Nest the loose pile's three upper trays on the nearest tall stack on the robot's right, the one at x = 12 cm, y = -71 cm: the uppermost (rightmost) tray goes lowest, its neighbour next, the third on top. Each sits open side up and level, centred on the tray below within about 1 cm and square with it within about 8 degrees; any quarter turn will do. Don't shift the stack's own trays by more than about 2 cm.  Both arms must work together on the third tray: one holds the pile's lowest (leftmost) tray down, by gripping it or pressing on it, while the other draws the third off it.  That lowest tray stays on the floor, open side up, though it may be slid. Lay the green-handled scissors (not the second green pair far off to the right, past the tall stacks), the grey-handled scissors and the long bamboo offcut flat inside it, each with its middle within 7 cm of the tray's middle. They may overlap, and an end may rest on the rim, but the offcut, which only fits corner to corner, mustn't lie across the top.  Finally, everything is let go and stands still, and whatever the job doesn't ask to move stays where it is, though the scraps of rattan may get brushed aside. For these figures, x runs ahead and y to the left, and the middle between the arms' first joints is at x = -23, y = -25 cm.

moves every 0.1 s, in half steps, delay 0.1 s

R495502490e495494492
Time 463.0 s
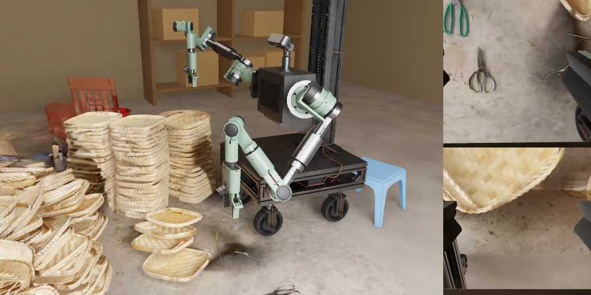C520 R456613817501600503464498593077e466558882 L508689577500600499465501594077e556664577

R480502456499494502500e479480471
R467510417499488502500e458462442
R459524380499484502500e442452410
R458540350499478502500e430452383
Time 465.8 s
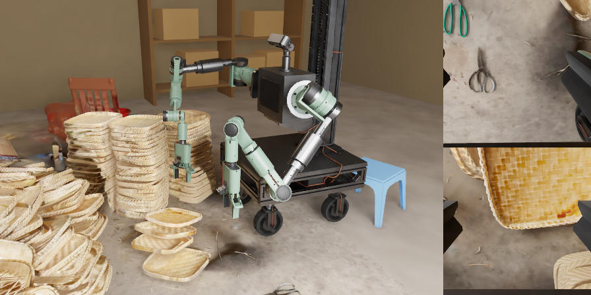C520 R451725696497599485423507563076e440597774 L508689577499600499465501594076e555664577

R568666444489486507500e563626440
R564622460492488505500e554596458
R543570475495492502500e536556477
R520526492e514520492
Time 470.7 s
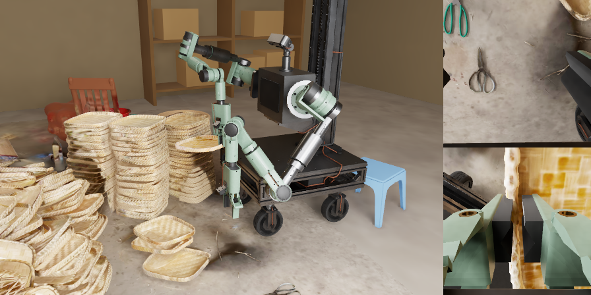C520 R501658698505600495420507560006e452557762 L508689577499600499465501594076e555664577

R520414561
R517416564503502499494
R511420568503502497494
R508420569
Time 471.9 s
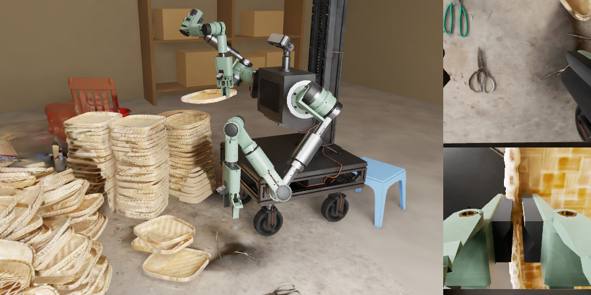C520 R504609745508600501421506561006e451530804 L508689577499600499465501594076e555664577

R491478531
R498494506
hold
hold
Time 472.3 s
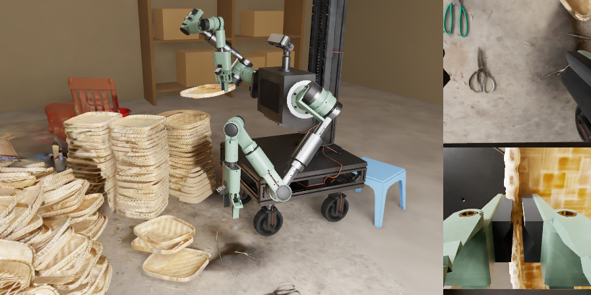C520 R503605752508600501421505561006e450530813 L508689577499600499465501594076e555664577

R477514504e491510514
R422552516497502501494e473538556
R369598543499504504494e460566602
R347632578e464584632
R363642609506502502494e480586640
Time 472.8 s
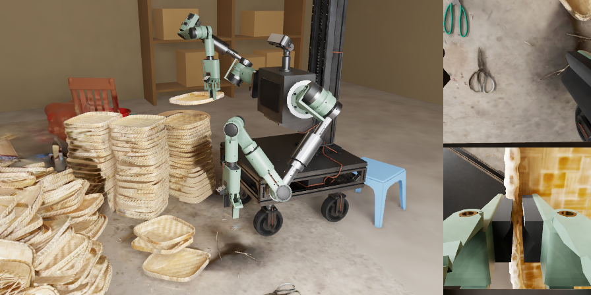C520 R483620757506600500421505561006e446538826 L508689577499600499465501594076e555664577

R402626615509502503494e499570619
R446582582506500500494e506542577
R481532534e505518532
R498506506
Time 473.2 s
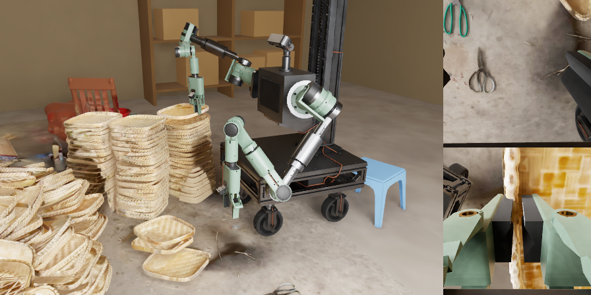C520 R465642777505600505421501561006e444551847 L508689577499600499465501594076e555664577

hold
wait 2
R499518502e497504497
R499550504500502500494e491516497
R500554504e489518494
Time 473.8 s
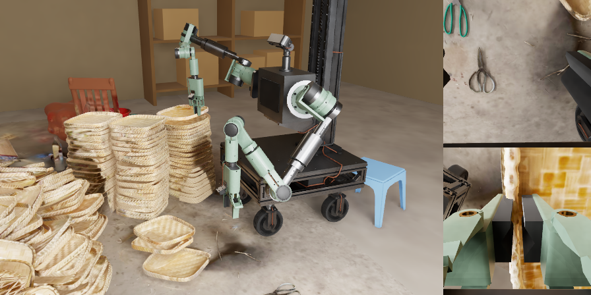C520 R465645777505600504421502561006e444552848 L508689577499600499465501594076e555664577

R501526503e493508495
R502506501
hold
hold
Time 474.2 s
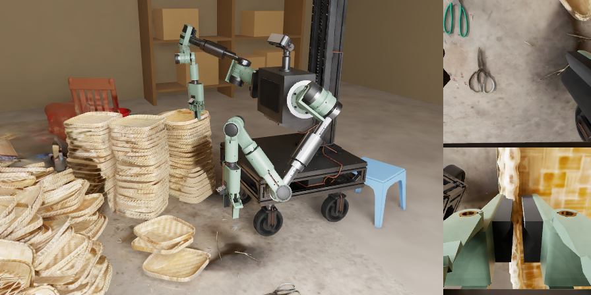C520 R466650778505600504421502561006e443554848 L508689577499600499465501594076e555664577

hold
R500498500502502501540
R500498500501500503540
R500496500500500500540
R500494500500500500540
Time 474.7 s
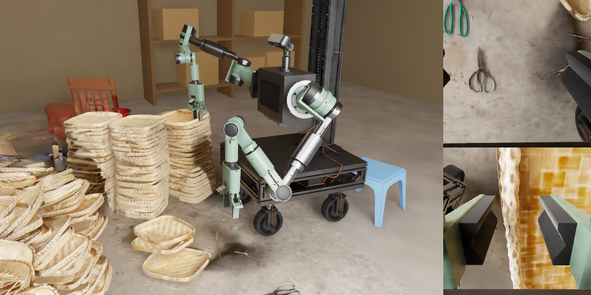C520 R466650778505600505421501561046e443553847 L508689577499600499465501594076e555664577

R500480500500500500529
R499466502500500500518
R498442499499500502505e519464507
R500424500e523458506
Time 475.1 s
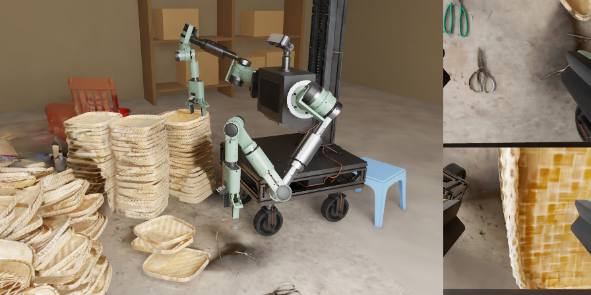C520 R466645778505600504421501561074e444552848 L508689577499600499465501594076e555664577

R501438498
R500458500
R500450500
R500434500
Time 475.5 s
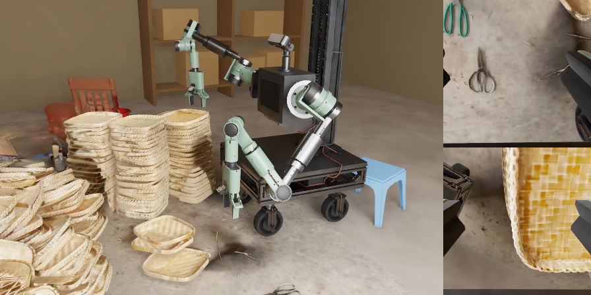C520 R466631778505600504421501561074e447546849 L508689577499600499465501594076e555664577

R500460500
R500490500
hold
hold
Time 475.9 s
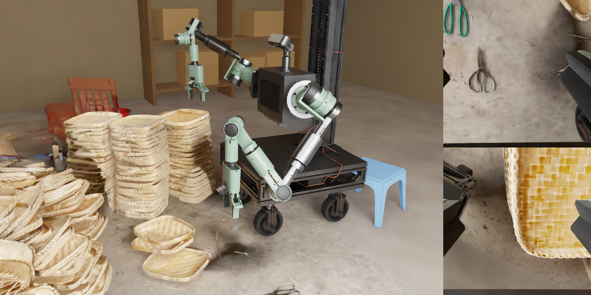C520 R465625777504600504421501562074e448544848 L508689577499600499465501594076e555664577

R497506486500496500500e494498483
R487522448501484498500e482494446
R479544402499468497500e468492401
R477570368498456499500e465498363
R480594347497448501500e466510338
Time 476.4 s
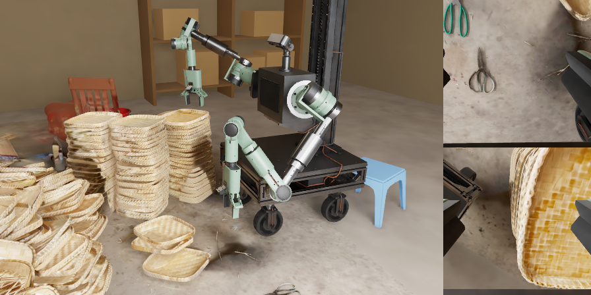C520 R461635759505600503409503542074e444544830 L508689577499600499465501594076e555664577

R488614342497442503500e475526326
R499622348496440505500e488538331
R508614369496446505500e500542351
R513594400499458504500e507540383
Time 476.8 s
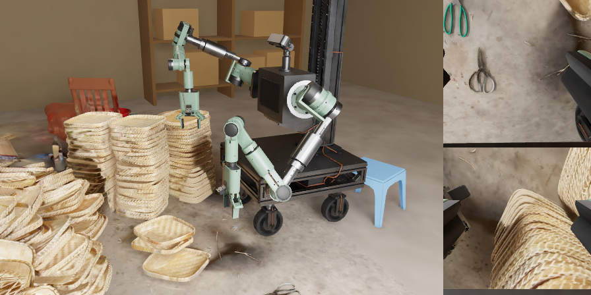C520 R460656729502600501400502503074e440549801 L508689577499600499465501594076e555664577

R513558441499474504500e507526428
R508522477499490502500e503510474
R501504496
hold
